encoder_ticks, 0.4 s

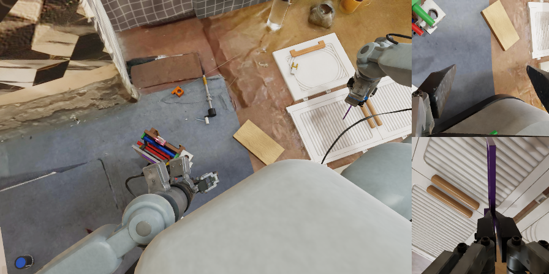R joints -15 7 -71 73 -27 15 -39, 215 -693 146, -8 -25 -96, 89 41 -19, 5. L joints 22 -46 49 -140 -122 16 -68, 222 -52 359, 18 -51 -84, -32 -84 43, 73. Camera 98 18 1202, 25 -15 -96, -52 -85 0
1877,2128,1243,2884,1738,2224,1606,5,2294,1529,2604,452,665,2227,1273,73

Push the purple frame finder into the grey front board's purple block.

1904,2117,1271,2924,1865,2232,1511,0,2316,1486,2638,520,725,2226,1306,74
